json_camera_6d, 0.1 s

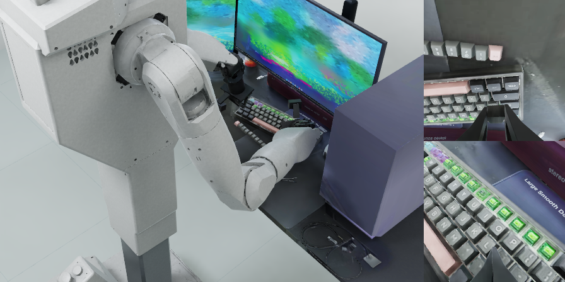R 278 -45 2223, -10 -10 99, 99 -8 9, 0. L 105 -131 2243, 20 57 80, -70 -49 53, 16. Base. Camera 1563, 0 -71 -70
{"right": {"position": [0.278, -0.045, 2.223], "rotation": [-0.074, -0.992, -0.104, 0.992, -0.084, 0.092], "gripper": 0.000}, "left": {"position": [0.105, -0.131, 2.243], "rotation": [-0.689, 0.660, -0.299, -0.696, -0.489, 0.526], "gripper": 0.016}, "base": [0.000, 0.000, 0.000]}

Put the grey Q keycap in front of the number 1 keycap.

{"right": {"position": [0.276, -0.038, 2.229], "rotation": [-0.065, -0.995, -0.070, 0.995, -0.070, 0.072], "gripper": 0.000}, "left": {"position": [0.089, -0.121, 2.240], "rotation": [-0.670, 0.711, -0.213, -0.694, -0.499, 0.519], "gripper": 0.011}, "base": [0.000, 0.000, 0.000]}
